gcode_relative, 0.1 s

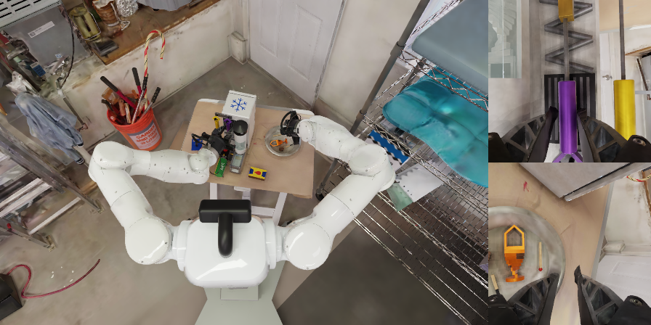R 588 -219 118, 56 32 -76, 77 15 62, 15. L 526 35 199, 90 -38 -20, 40 92 2, 25. Camera -152 -43 1199, 45 0 -89, 2 -100 0

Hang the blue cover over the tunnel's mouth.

T1 G91 G1 X0.0 Y0.0 Z0.0 A0.0 B0.0 C0.0 S15.1
T2 G91 G1 X0.0 Y0.0 Z0.0 A0.0 B0.0 C0.0 S26.0
